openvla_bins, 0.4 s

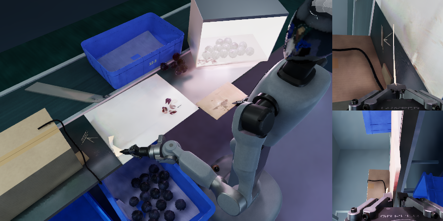R 434 -44 1523, -100 6 -5, 0 60 80, 8. L -239 219 1246, -91 8 40, 35 64 68, 1. Camera 1198, 0 -61 -80

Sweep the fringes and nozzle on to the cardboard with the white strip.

143 162 118 128 127 125 0 139 85 132 121 185 125 0
